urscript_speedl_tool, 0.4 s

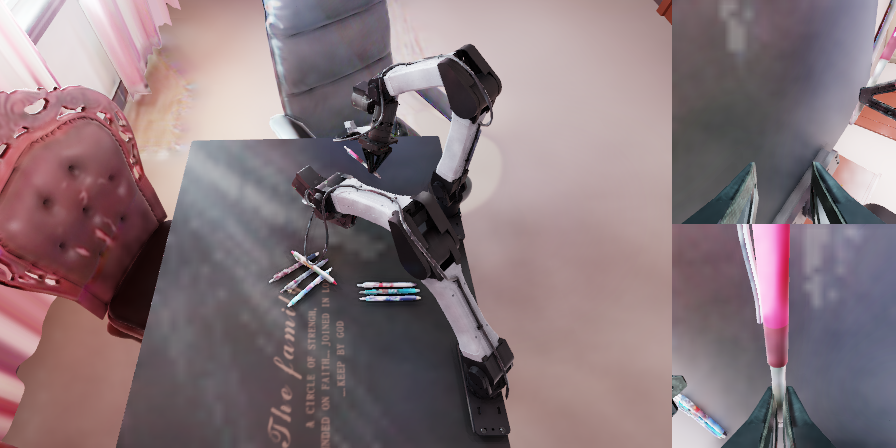R 102 873 802, -16 92 -37, 64 38 66, 8. L 52 876 676, 40 69 60, 31 -72 62, 36. Camera 948, 0 82 57, 100 0 0

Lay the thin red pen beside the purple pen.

speedl(in_tool([-0.047, -0.055, 0.049, 0.16, -0.16, -0.16]), a=5) # right
rq_move(249) # right
speedl(in_tool([0.021, 0.006, 0.013, -0.08, -0.02, 0.05]), a=5) # left
rq_move(160) # left
